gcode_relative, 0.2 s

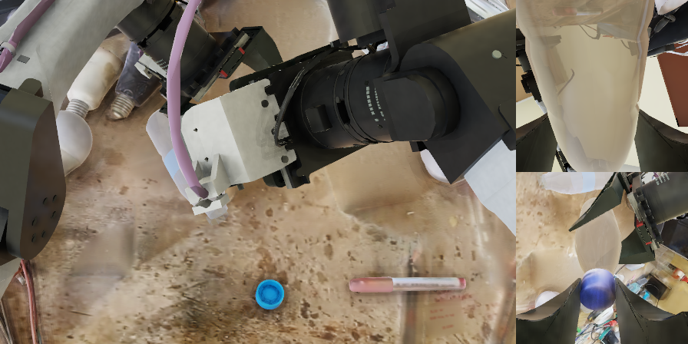R 309 -89 250, 41 41 -82, 75 36 56, 31. L 361 -83 158, -33 -72 -60, 72 -61 34, 65. Camera -12 8 703, 49 -12 -86, -6 -99 10

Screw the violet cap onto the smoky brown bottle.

T1 G91 G1 X1.0 Y0.0 Z0.5 A4.2 B1.5 C-6.7 S23.9
T2 G91 G1 X0.0 Y0.0 Z0.0 A0.0 B0.0 C0.0 S24.7
